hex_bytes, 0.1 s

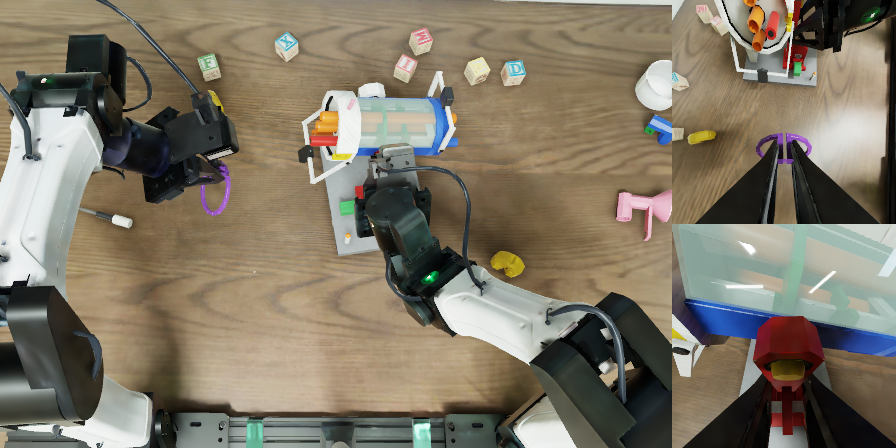R 93 755 327, -13 49 86, 99 -2 15, 27. L -135 682 297, 59 80 11, 23 -4 -97, 14. Camera 856, 3 95 32, 100 -4 0

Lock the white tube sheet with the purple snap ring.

800800800800800800FFF90676E7FF7EB95182DFFF
